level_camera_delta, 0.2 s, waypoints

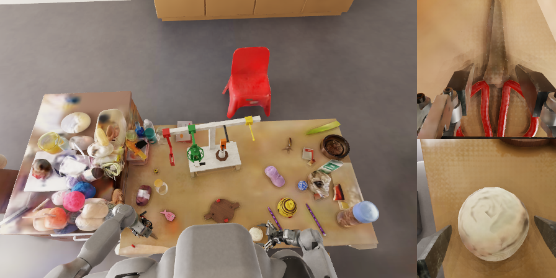R 247 1418 156, -69 70 15, 22 0 98, 88. L -347 1437 174, 14 98 -11, -59 0 -81, 44. Camera 1451, -1 89 46, 100 1 0

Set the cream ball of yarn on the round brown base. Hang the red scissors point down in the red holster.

R498501500500501500472 L499500500500500500456
